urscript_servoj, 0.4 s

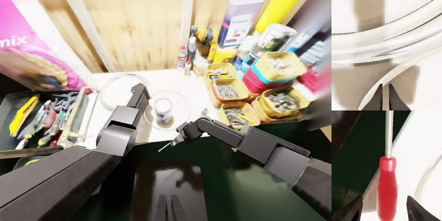R joints -24 24 62 -93 11 63 48, 402 -76 25, 18 12 -98, 79 57 22, 50. L joints 33 2 -12 47 19 48 -74, 603 168 20, 0 -3 -100, 62 -78 2, 7. Torso joints 23. Base. Camera 216 25 633, 50 0 -87, 0 -100 0
servoj([-0.4120, 0.4271, 1.0829, -1.6181, 0.1842, 1.0923, 0.8433]) # right
rq_move(128) # right
servoj([0.5716, 0.0364, -0.2180, 0.8205, 0.3288, 0.8359, -1.2851]) # left
rq_move(237) # left
set_torso([0.023])
set_base([0.000, 0.000, 0.0000])

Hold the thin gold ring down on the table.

servoj([-0.4120, 0.4221, 1.0930, -1.6005, 0.2001, 1.0831, 0.8246]) # right
servoj([0.5659, 0.0203, -0.2524, 0.8230, 0.3470, 0.8467, -1.2761]) # left
set_base([0.000, 0.000, 0.0007])
